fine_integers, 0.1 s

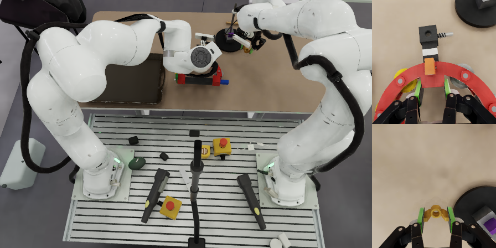R 541 -242 60, -5 5 -100, 56 83 1, 45. L 432 -16 70, 54 -1 -84, -2 -100 0, 40. Camera -313 9 1073, 41 2 -91, 4 -100 -1
54133,-24204,5996,-9049,-29379,-524,4461,43239,-1569,7038,30106,-306,8798,4019

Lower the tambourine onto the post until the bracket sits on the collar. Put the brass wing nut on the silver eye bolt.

56472,-24529,9221,-9612,-26954,-2118,453,44344,-3267,11266,30154,319,9392,27
